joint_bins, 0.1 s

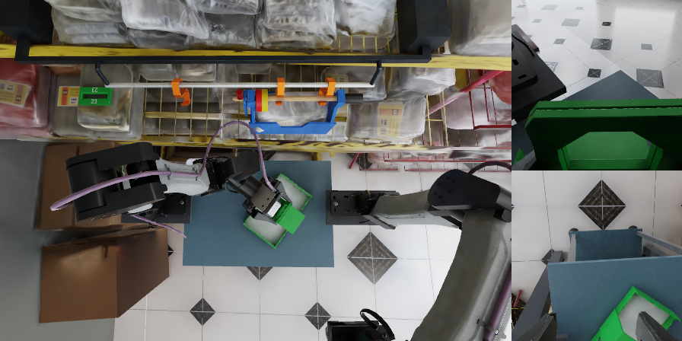R joints 150 85 88 -80 0 -29, -252 -166 235, -19 11 -98, 2 99 11, 43. L joints -73 101 25 45 50 23, -20 -60 81, -56 -76 -33, -81 59 1, 64. Camera 0 -4 775, 13 2 -99, 1 -100 -2

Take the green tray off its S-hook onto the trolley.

128 128 128 128 128 128 126 128 130 128 130 129 127 65
